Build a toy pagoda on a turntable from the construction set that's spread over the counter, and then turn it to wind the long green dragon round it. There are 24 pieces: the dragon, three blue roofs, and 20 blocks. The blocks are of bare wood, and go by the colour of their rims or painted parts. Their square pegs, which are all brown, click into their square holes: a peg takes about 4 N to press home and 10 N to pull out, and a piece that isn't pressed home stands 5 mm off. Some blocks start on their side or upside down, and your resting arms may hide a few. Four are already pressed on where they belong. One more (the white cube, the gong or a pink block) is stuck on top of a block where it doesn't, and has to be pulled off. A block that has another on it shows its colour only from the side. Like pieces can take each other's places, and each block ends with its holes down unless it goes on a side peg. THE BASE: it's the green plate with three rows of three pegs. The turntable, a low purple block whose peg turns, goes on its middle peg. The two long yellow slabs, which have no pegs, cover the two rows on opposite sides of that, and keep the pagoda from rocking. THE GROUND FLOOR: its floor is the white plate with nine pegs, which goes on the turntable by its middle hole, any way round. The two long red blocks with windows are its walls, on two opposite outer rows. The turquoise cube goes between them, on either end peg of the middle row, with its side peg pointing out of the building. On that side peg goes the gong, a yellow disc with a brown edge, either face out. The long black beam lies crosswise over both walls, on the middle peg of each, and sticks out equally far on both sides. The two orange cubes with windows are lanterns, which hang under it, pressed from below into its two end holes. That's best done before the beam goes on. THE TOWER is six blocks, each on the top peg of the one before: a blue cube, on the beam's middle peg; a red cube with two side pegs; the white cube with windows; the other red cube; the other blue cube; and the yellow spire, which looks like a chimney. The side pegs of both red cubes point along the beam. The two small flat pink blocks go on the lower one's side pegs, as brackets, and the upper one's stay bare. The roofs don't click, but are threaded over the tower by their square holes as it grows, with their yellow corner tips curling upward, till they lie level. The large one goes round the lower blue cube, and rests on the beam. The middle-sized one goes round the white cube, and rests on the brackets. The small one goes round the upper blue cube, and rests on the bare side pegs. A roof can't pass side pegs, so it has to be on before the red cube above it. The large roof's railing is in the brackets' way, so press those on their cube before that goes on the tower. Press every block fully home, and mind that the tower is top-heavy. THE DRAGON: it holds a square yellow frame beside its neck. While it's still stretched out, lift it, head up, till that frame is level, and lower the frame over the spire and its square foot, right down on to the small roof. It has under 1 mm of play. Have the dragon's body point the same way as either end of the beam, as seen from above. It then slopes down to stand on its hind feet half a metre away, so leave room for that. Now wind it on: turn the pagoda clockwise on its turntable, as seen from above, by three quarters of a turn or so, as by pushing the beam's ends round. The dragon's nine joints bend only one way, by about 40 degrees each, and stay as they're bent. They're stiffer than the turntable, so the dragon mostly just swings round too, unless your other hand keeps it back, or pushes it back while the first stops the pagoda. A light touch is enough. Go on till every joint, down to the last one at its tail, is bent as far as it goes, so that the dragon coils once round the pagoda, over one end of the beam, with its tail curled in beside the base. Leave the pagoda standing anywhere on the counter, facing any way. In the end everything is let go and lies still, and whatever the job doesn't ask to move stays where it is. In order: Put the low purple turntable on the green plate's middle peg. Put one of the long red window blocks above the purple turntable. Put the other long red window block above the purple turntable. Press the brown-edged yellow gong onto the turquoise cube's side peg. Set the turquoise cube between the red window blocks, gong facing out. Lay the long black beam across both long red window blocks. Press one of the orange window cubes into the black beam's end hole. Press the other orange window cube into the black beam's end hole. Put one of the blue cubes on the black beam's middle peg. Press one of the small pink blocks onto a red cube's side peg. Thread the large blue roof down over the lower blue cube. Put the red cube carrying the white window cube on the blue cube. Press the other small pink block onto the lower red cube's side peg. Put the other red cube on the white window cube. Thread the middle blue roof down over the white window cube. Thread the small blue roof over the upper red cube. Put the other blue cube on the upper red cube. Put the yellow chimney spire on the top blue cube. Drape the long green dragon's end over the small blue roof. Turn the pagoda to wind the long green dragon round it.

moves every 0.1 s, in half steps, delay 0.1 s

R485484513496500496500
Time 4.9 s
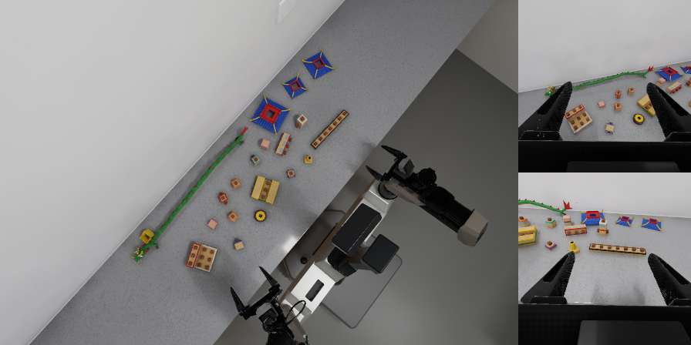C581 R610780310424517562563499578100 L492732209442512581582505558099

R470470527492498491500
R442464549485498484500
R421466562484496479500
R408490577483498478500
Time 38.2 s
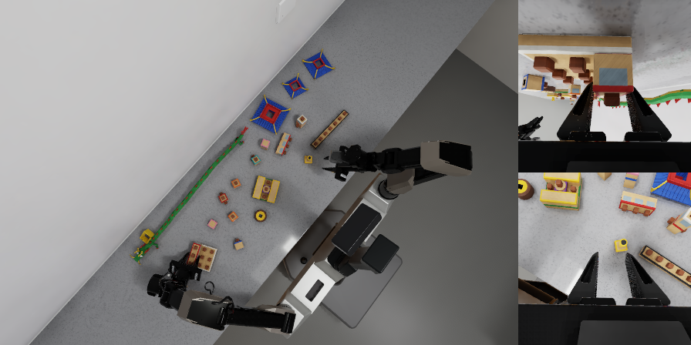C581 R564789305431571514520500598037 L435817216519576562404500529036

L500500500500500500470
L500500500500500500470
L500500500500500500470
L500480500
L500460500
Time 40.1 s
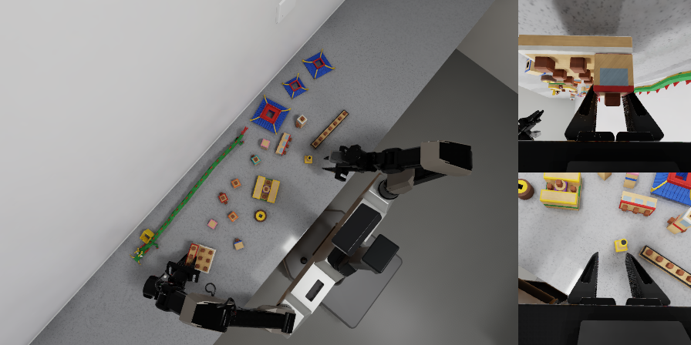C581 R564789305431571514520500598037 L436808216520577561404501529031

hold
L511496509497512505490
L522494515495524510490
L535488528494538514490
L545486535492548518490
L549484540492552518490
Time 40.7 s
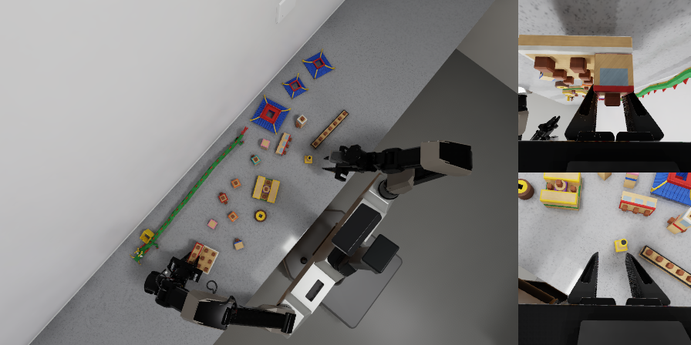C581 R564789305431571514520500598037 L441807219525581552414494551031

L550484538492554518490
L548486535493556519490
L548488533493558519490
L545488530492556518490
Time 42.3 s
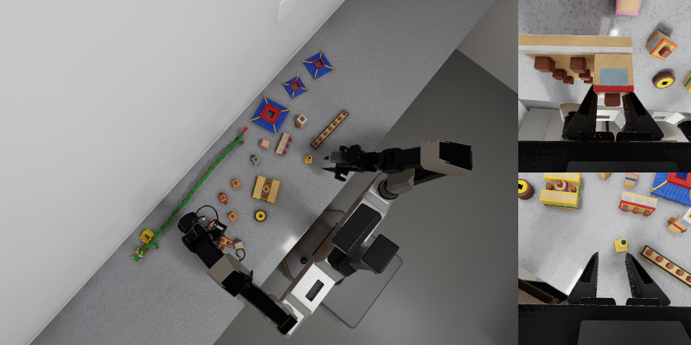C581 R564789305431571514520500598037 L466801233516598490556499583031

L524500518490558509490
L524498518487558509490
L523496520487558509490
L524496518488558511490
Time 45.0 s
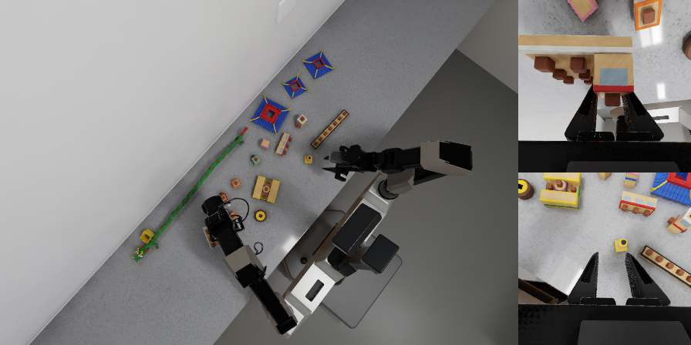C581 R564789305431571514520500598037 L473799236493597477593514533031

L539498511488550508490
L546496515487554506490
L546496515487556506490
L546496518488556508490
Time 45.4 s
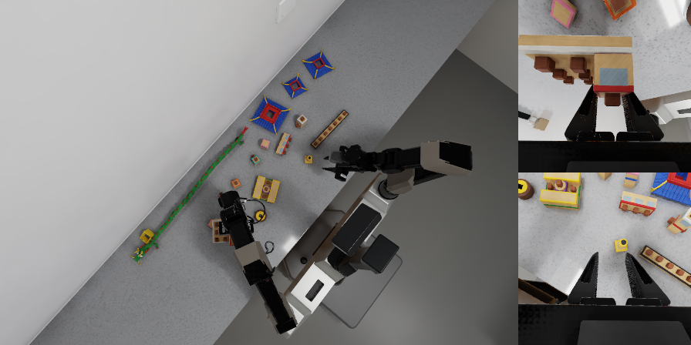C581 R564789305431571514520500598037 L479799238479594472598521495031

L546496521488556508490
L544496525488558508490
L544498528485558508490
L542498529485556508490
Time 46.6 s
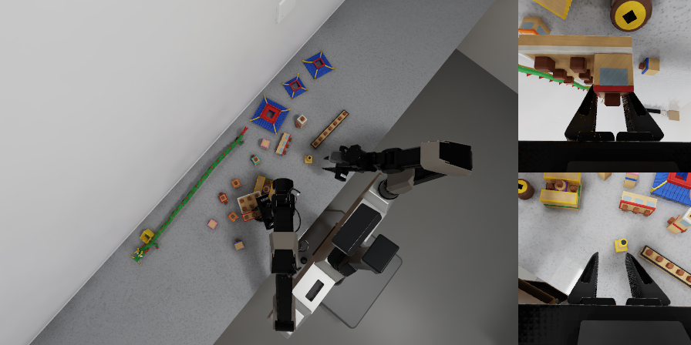C581 R564789305431571514520500598037 L498799258440580495523512403031

L529502563488554508490
L526504562488552508490
L523502559490548506490
L518508548494534505490
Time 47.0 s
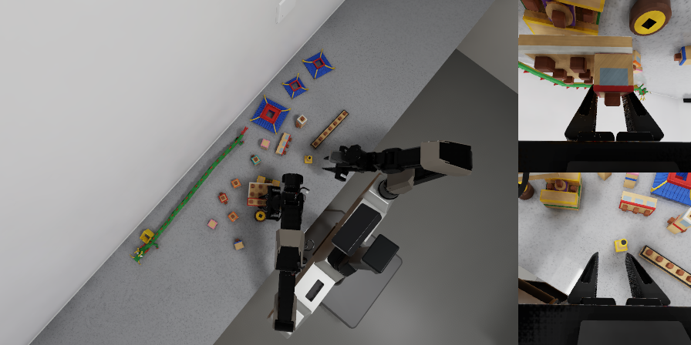C581 R564789305431571514520500598037 L502800270437577511484501401031

L515514535498522504490
L510524518499512501490
L507530505
L503520500
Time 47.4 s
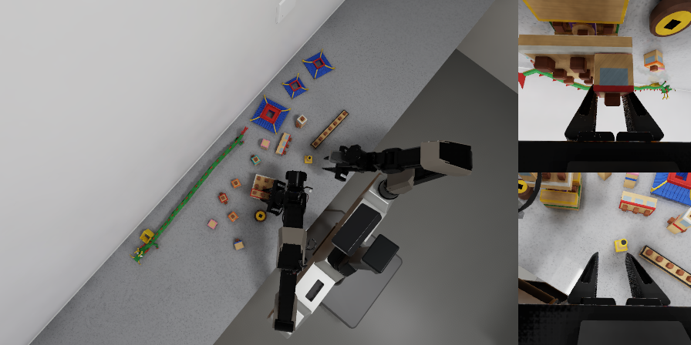C581 R564789305431571514520500598037 L505803274438576516475500403031

L501508501
hold
L501498504
L501498504
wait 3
L505500503
L508504503503500500490
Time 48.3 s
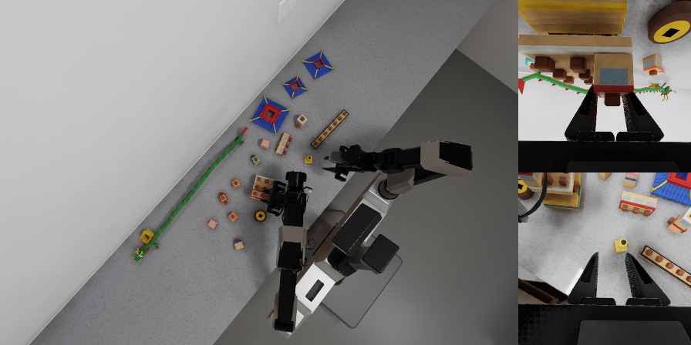C581 R564789305431571514520500598037 L505804274438576516474499403031

L511506503
L511506501
L507506499
L501504499
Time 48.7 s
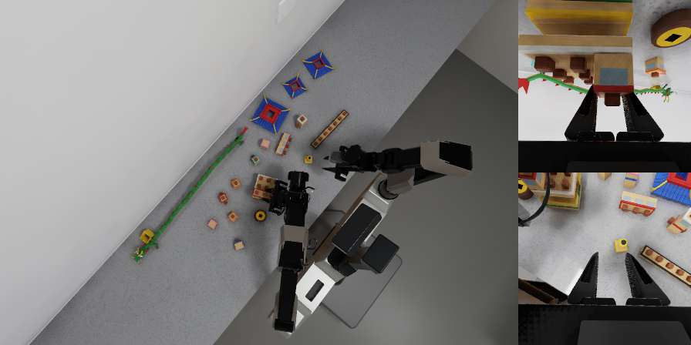C581 R564789305431571514520500598037 L507805275438576517474501404031

hold
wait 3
L497504497501500501490
L496508496
L498508494
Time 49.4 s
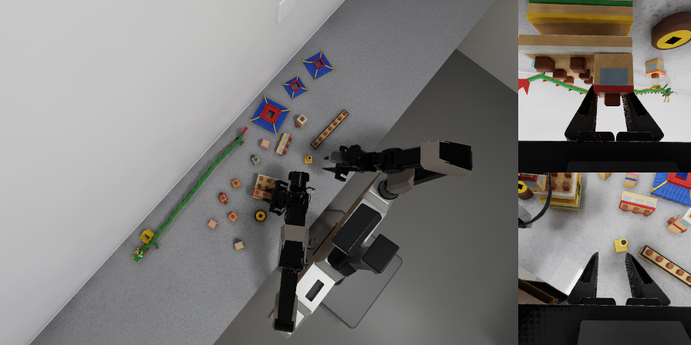C581 R564789305431571514520500598037 L507807275437576518474501403031

L499506496
L499504501
L497506505
L501506501
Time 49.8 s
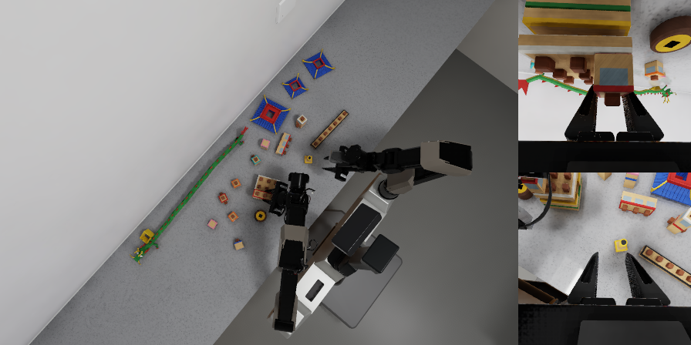C581 R564789305431571514520500598037 L507807275437575518474502403031

L506506498
L505504493
L500502492
L498502494
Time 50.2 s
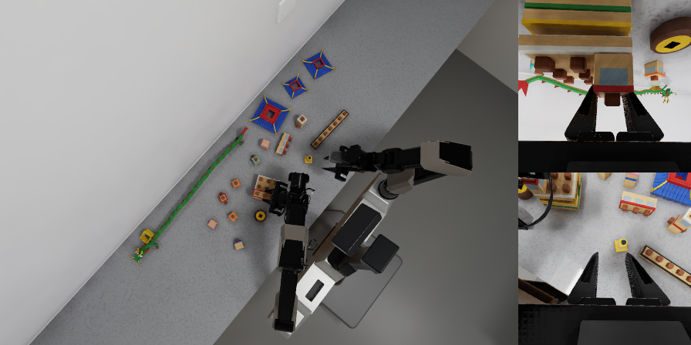C581 R564789305431571514520500598037 L507808274437575518474501403031

L493498501
L497498503
L501498504
hold
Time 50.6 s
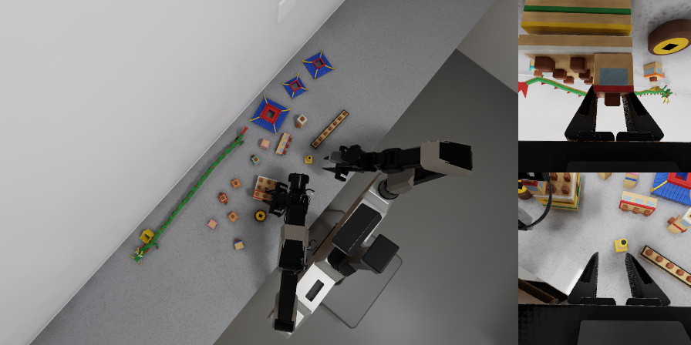C581 R564789305431571514520500598037 L507808274437576518474501404031

hold
hold
hold
L501510499496500498490
L503522495495502497490
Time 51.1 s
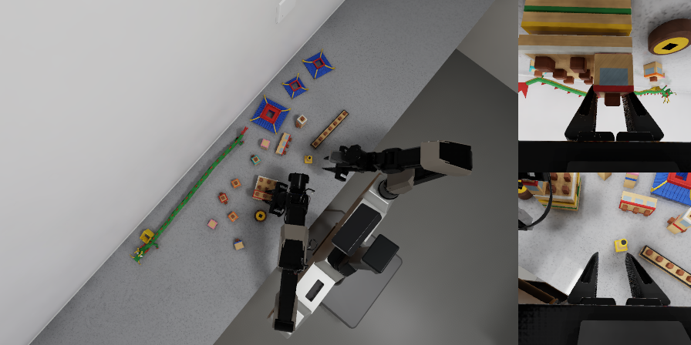C581 R564789305431571514520500598037 L507808274437576517473500404031

L503530492492502494490
L503536489489502494490
L505532490490502495490
L503526492492502497490
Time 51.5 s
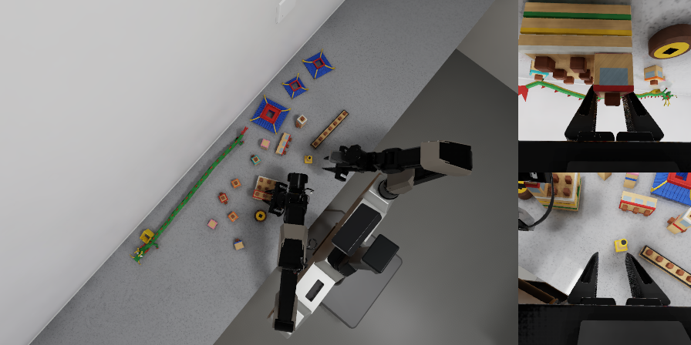C581 R564789305431571514520500598037 L507810274439577517473500404031

L503526492492502497490
L503524492492502497490
L500508497497500500490
L497492503503500500490
L497494503
L499496501
L499496501
hold
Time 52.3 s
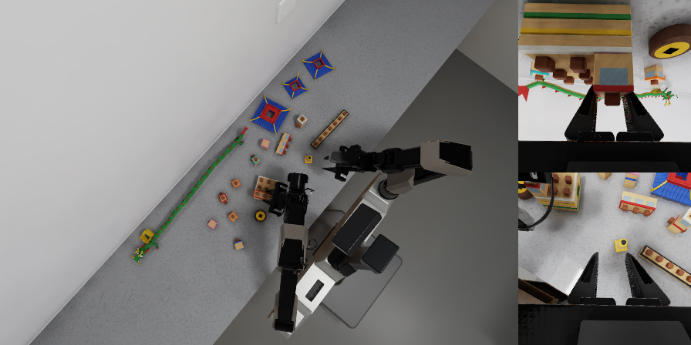C581 R564789305431571514520500598037 L507810274439577517473500404031

R484512515497502497540 L497498500500508500490
R467526526498506494540 L496500501500518500490
R443546548497512487540 L493496501501526499490
R429554558495512483530 L490496501501530499490
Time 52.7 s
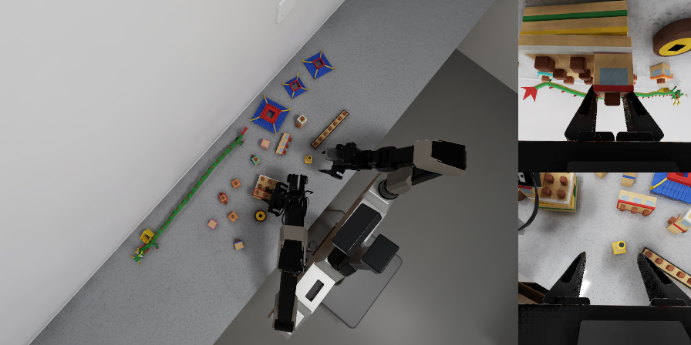C581 R559794309435574515524501597083 L506810275441577525461500408031

R415562570494514481517 L489496499501526499490
R411564574494516481506 L490496498501522499490
R417566569494516481500 L495496497501512499490
R421560565494514481500 L496496496
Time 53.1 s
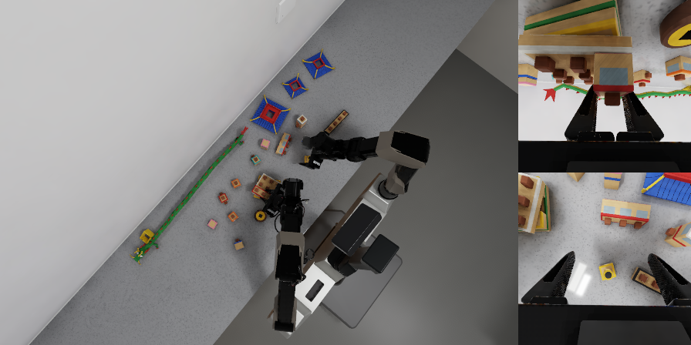C581 R542805322446582518533502594099 L505810276446577534447500415031

R436548554497512484500 L497496497500500500515
R446536545499510490500 L496498498500500500515
R470518524499504496500 L496498498500500500512
R488506511 L496500498
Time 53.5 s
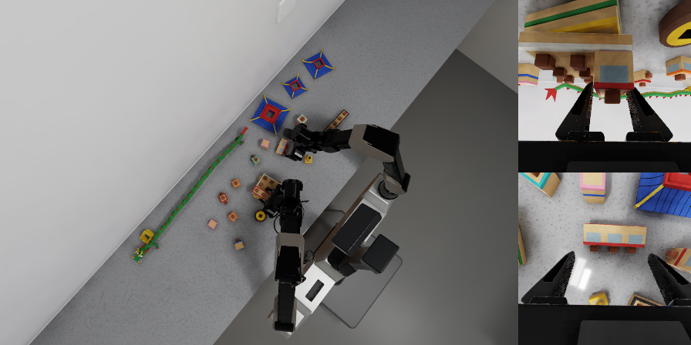C581 R532813330454587519538500592099 L505809276446577534447501415045

R498498504
L497502497
L505480493
L513458488
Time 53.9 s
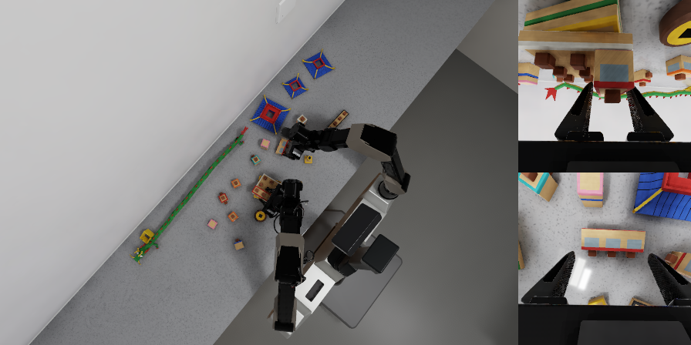C581 R532813330454587519538500592099 L505809275446577533447500415045

L513436475
L511424464
L481438437
L454454415
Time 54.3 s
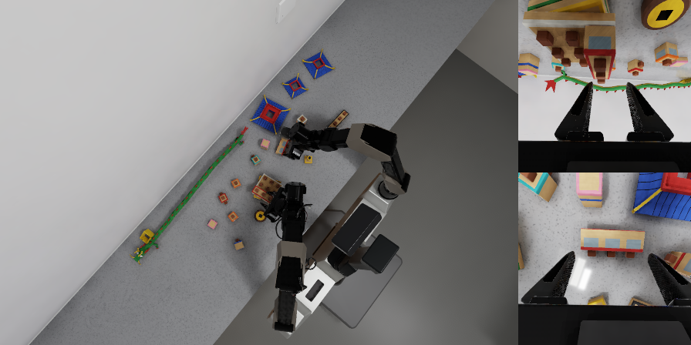C581 R532813330454587519539500592099 L506797269446577534447500415045

L431462393
L420456386
L431458401506494500500
L444464419506494500500
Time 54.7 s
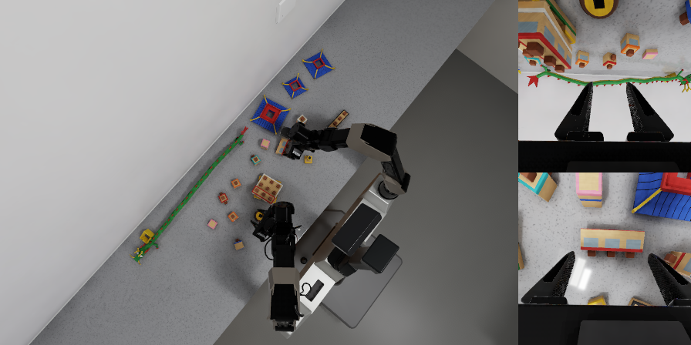C581 R532813330454587519539500592099 L496793252446578533446499416045

L467478454
L484488479
L496498496
L499502496
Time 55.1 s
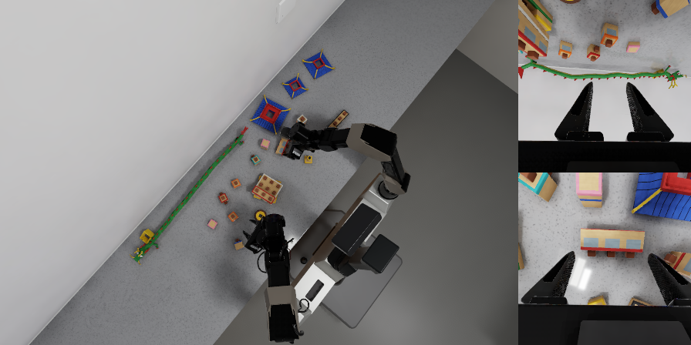C581 R532813330454587519539500592099 L490789244446577534447501415045

L499504496
L499504496
L499502499
L499502499
L499504496
L499504496
L499504496
L500504497
L500502497
R496508504
R488516508501502501500 L500502497
R490518506 L500504497
R493520504 L499504499
R497510503 L499502499
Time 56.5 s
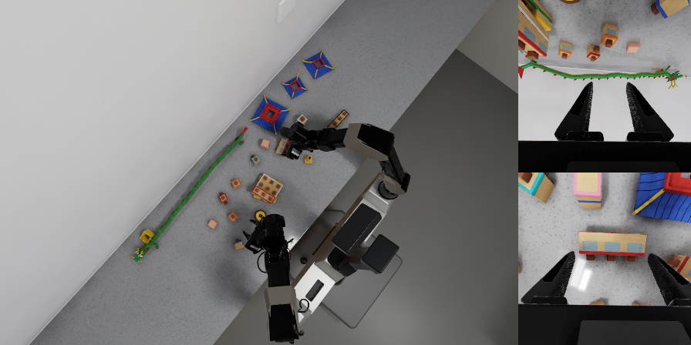C581 R531815331454587519539500592100 L490789244446577534448501415045

R499504501
hold
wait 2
R496508501
R493516504
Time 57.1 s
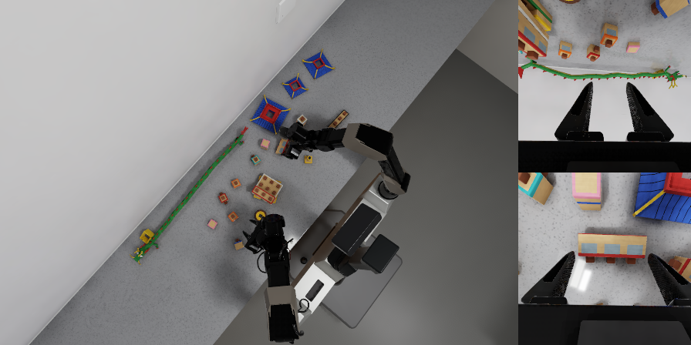C581 R530816331453586520539500592100 L490789244446577534447501415045

R494522502
R496524504
R494520505
R494522505
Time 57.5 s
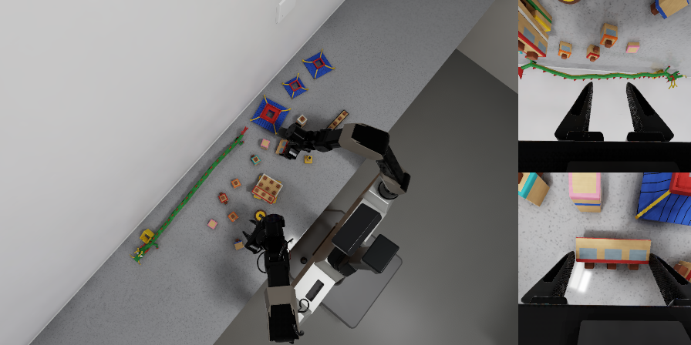C581 R529820332453586520539500592100 L490790244446577534447501415045

R494522502
R494522502
R497514503
R500506503
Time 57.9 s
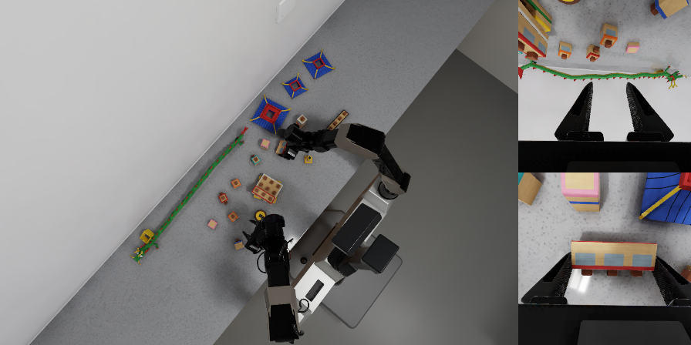C581 R528824332454587520540500592100 L490790244446577534447501415045

R500500503501500501460
R500498500501500501460
R500498500500500500460
R500500500500500500460
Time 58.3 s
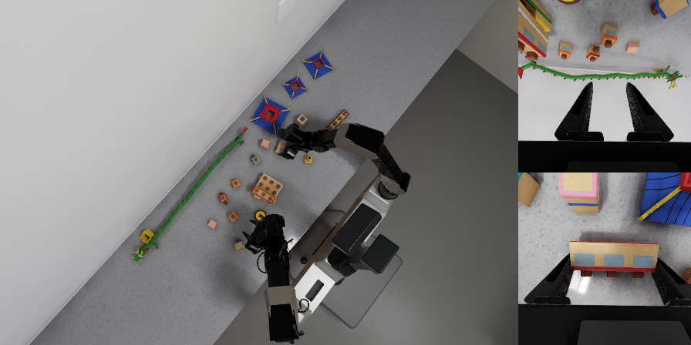C581 R528823333453586520540500592095 L490790244446577534447501415045

R500500500500500500460
R500480500
R500460500
R497442500
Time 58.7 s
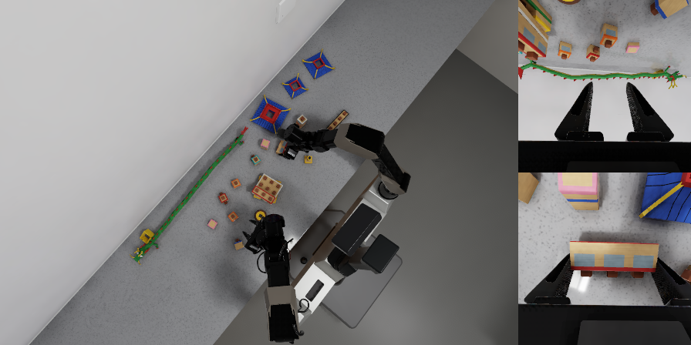C581 R529822332456588519540500592095 L490790244446577534447501415045

R493436501
R496458501
R497482500
hold
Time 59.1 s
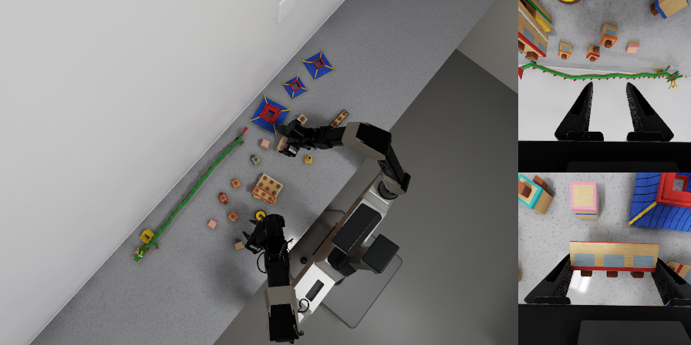C581 R528814333453586520540500592095 L490790244446577534447501415045

hold
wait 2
R502498490492506497490
R505496482482514495490
R506490468472520493490
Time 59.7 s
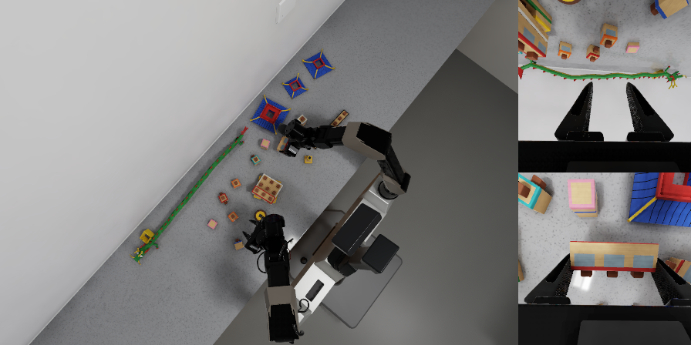C581 R529814332457588518546505589095 L490790244446577534447501415045

R508488458467524490490
R507486454462526488490
R507484454460528488490
R505484455460530488490
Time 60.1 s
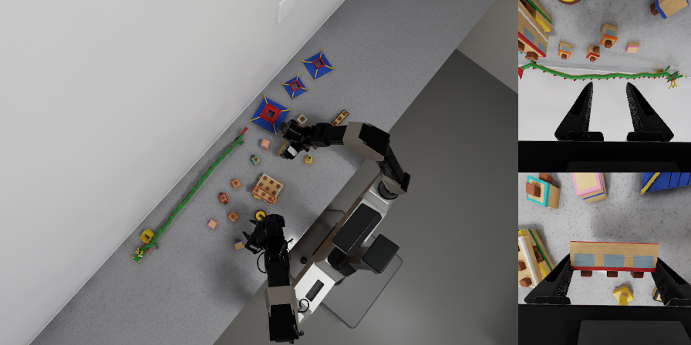C581 R532811324466594501564523573095 L490790244446577534447501415045

R504486456460530488490
R498486456460528488490
R497488457460528488490
R493486458460530488490
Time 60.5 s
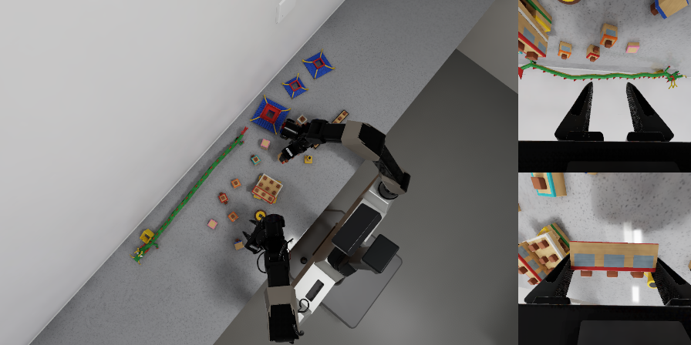C581 R533809316472594482579533551095 L490790244446577534447501415045

R493486458460530488490
R487486461458530489490
R485488462460530488490
R481490463460530488490
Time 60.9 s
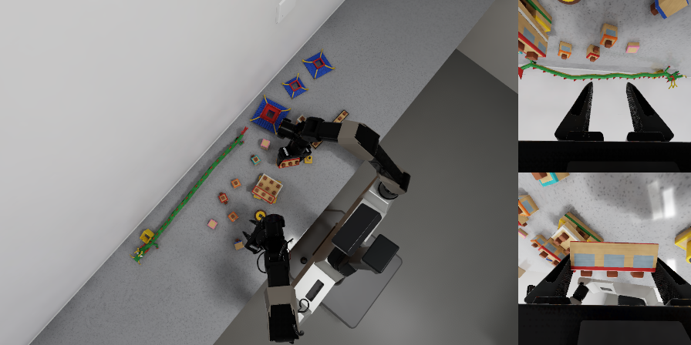C581 R530805306473587458592536516095 L490790244446577534447501415045

R478488463460530488490
R474488464460530488490
R471488464460530488490
R469488466460528488490
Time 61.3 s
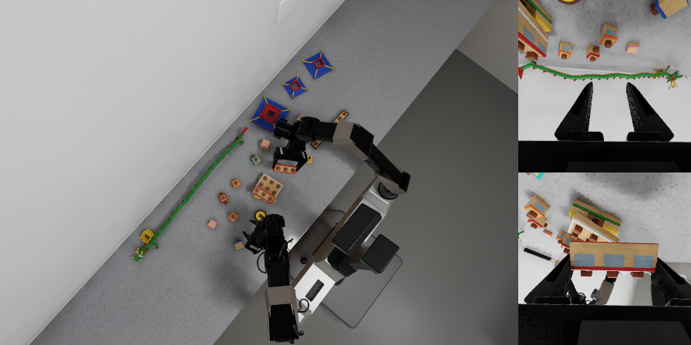C581 R526802299469574441595526484095 L490790244446577534447501415045

R467488465461528489490
R464488468464526492490
R466490468466524492490
R471490470469522493490
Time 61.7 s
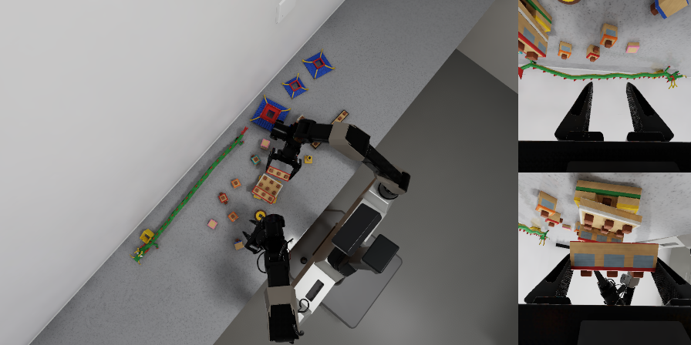C581 R518799294460560430590511458095 L490790244446577534447501415045

R473490470469520493490
R482504476478514496490
R488516481489508499490
R497524487494502500490
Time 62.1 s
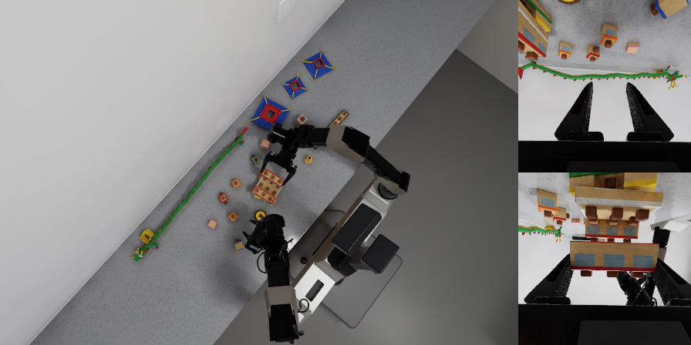C581 R513801290454550427585500447095 L490790244446577534447501415045

R501524489
R502516493
R500508494
R499500496
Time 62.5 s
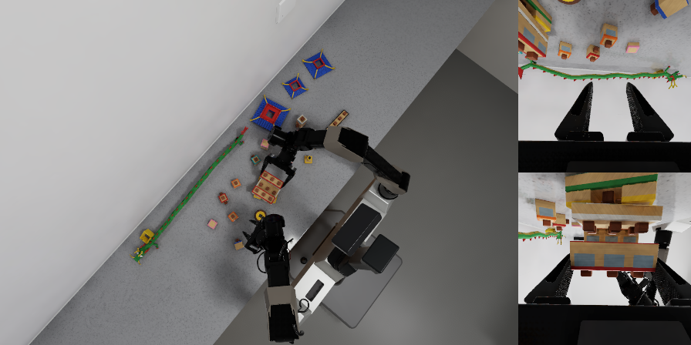C581 R514804289454550426585499447095 L490790244446577534447501415045

R499498496
R500498494
R500498494
R499498496
R500496497
R500498497
R502498496
R502498496
R500496497
R499496496
R500502494497500505490
R503508495495500507490
R506508495
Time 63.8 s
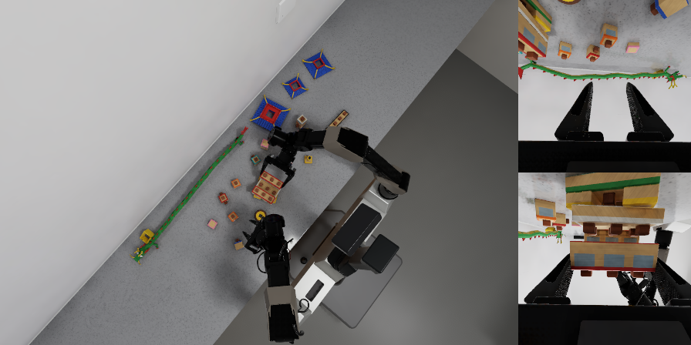C581 R514805288453548426585500447095 L490790244446577534447501415045

hold
hold
R499496499
R499496499
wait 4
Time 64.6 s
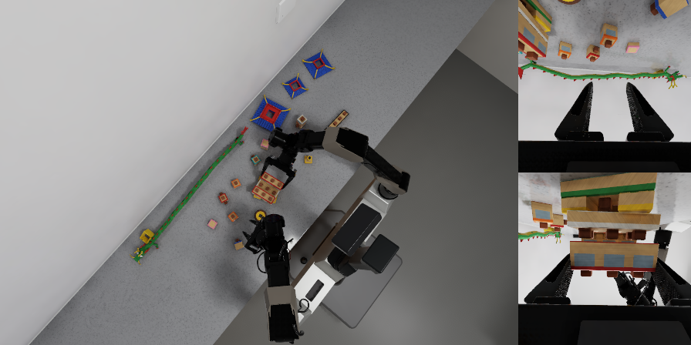C581 R514805288453547425585500447095 L490790244446577534447501415045

R499500501
R500504503
R501510501
R503512500
R499510501
R497510503
R501508499
